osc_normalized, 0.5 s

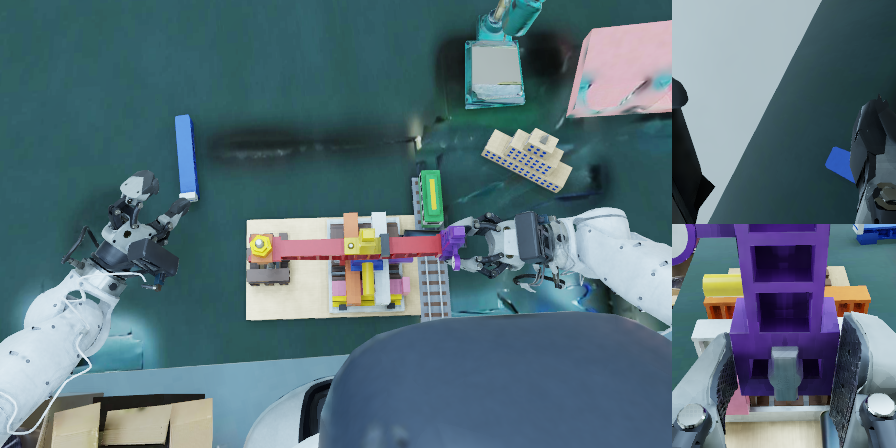R 362 -142 155, 6 100 2, 100 -6 -1, 43. L 476 294 185, 78 -62 6, -31 -48 -82, 66. Camera 170 52 1050, 26 -2 -97, -7 -100 0

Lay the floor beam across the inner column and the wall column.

[0.000, 0.000, 0.000, 0.000, 0.000, 0.000, 1.00, 0.076, 0.106, -0.094, -0.185, 0.391, 0.381, -0.10]
